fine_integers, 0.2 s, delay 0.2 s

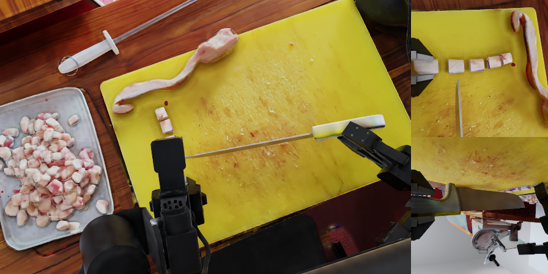R 247 -228 118, 78 62 -8, 1 12 99, 30. L 244 75 35, 41 -5 -91, -12 -99 0, 20. Camera 163 45 836, 19 -5 -98, -25 -97 0
24653,-22806,11845,7604,17751,15724,2975,24391,7515,3461,30373,-1895,6621,1955

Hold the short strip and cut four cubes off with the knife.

24208,-24997,12175,7634,17744,15735,0,24394,7520,3461,30362,-1881,6614,1918
